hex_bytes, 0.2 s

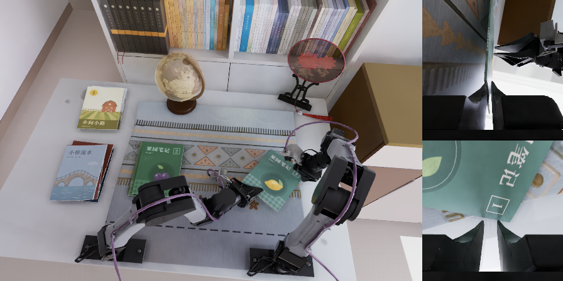R 379 939 385, -33 94 8, 38 5 92, 20. L 194 922 324, 75 24 62, 17 -97 17, 5. Camera 966, 2 87 50, 100 -2 0

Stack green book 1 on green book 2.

84881672C7FC8007FCA107F78737DE7EC8017E8FFF
